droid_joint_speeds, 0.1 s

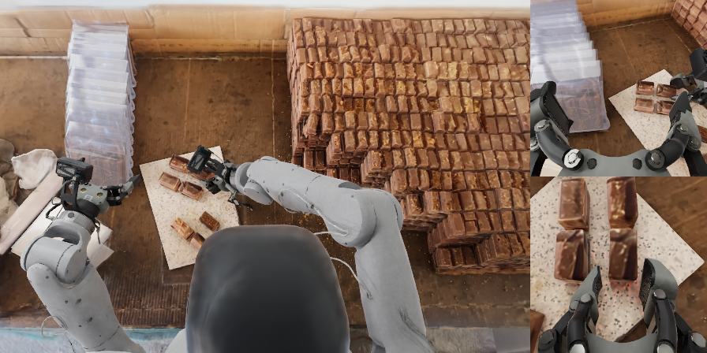R joints 17 -98 -58 -64 33 -10 -4, 522 148 33, 33 69 -64, 90 -43 0, 46. L joints 82 -84 -123 -127 51 -32 -63, 460 341 227, 93 -26 -26, -27 -96 0, 121. Camera 66 -7 1112, 39 -1 -92, -1 -100 1

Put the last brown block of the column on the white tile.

[0.22, 0.11, 0.03, -0.33, 0.02, 0.07, -0.01, 0.61, 0.00, 0.00, 0.00, 0.00, 0.00, 0.00, 0.00, 0.00]
